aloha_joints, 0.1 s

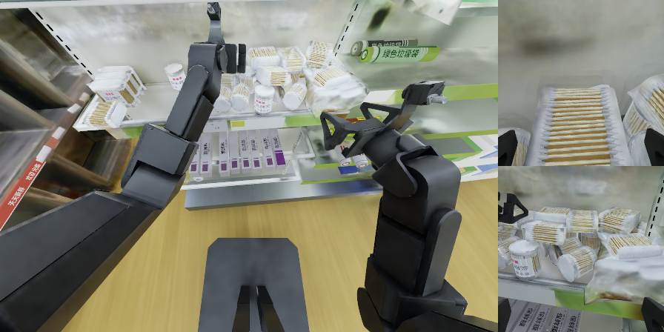R joints 3 12 -4 -138 -22 6 50, 478 -183 123, 95 29 -8, 29 -96 0, 99. L joints 43 -7 -27 85 16 20 -54, 755 98 105, 92 -14 -38, -14 -99 2, 97. Torso joints 13. Base. Camera 218 24 343, 50 0 -87, 0 -100 0
[0.757, -0.121, -0.479, 1.487, 0.283, 0.356, -0.947, 0.97, 0.047, 0.205, -0.062, -2.410, -0.392, 0.101, 0.870, 0.99, 0.013, 0.000, 0.000, 0.000]

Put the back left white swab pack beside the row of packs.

[0.749, -0.121, -0.479, 1.482, 0.284, 0.355, -0.938, 0.98, 0.047, 0.205, -0.062, -2.410, -0.392, 0.101, 0.870, 0.99, 0.013, 0.000, 0.000, 0.001]
